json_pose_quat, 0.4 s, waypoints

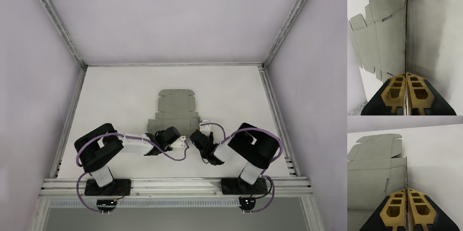R 279 -129 27, 86 3 -52, 0 -100 -6, 1. L 242 35 23, 57 -20 -79, -81 -1 -58, 1. Camera -157 11 955, 49 0 -87, -1 -100 0
{"right": {"position": [0.279, -0.129, 0.027], "rotation": [0.027, -0.870, 0.014, -0.491], "gripper": 0.001}, "left": {"position": [0.242, 0.035, 0.023], "rotation": [0.146, -0.651, 0.688, -0.286], "gripper": 0.001}}

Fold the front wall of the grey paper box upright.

{"right": {"position": [0.275, -0.129, 0.020], "rotation": [0.024, -0.876, 0.006, -0.481], "gripper": 0.000}, "left": {"position": [0.238, 0.032, 0.018], "rotation": [0.133, -0.655, 0.687, -0.284], "gripper": 0.000}}
